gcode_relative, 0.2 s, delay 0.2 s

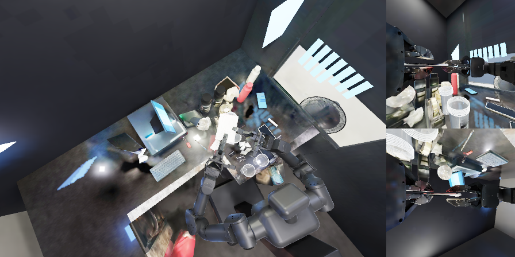R 521 -3 302, 69 72 7, -10 0 99, 7. L 498 69 305, 73 -68 8, 10 0 -99, 29. Camera 349 353 1325, 26 -10 -96, -37 -93 0

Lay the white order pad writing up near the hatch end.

T1 G91 G1 X13.8 Y-31.6 Z-5.1 A-0.1 B0.2 C-1.1 S0.0
T2 G91 G1 X-16.3 Y18.9 Z-4.0 A0.0 B-0.4 C0.4 S44.2
